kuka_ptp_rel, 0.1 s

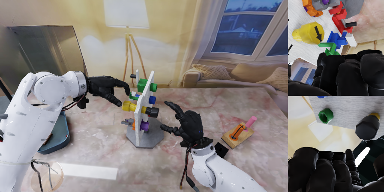R joints -77 -52 42 -81 -47 -12 -70, 448 -95 266, 26 96 2, -71 20 -68, 59, tips -33 -114 184, -29 -190 189, -18 -134 104, -4 -136 98, 14 -135 95. L joints 61 -64 -76 -97 30 -12 -57, 492 76 297, -35 -80 -49, 93 -27 -23, 59, tips -11 114 200, -5 191 189, 1 131 108, 14 131 99, 30 132 94. Camera 91 -13 720, 71 0 -71, 1 -100 0

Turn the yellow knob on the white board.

R: GRIP(60.9)
L: PTP_REL {A1 -0.08, A2 -0.07, A3 0.02, A4 0.05, A5 0.03, A6 0.36, A7 -0.19}
L: GRIP(60.6)
